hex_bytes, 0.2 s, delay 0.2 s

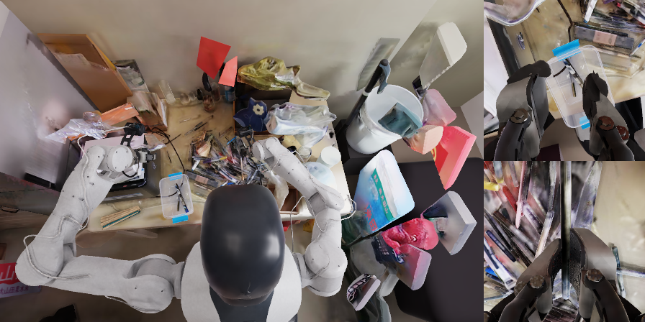R 21 1165 480, -31 90 32, 89 16 42, 6. L -372 932 370, 18 90 40, 98 -13 -14, 26. Camera 1265, -1 94 35, 100 1 0

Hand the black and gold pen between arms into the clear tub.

78259A7A69AB84D99FFFF7E69EF99678683A6CCC82
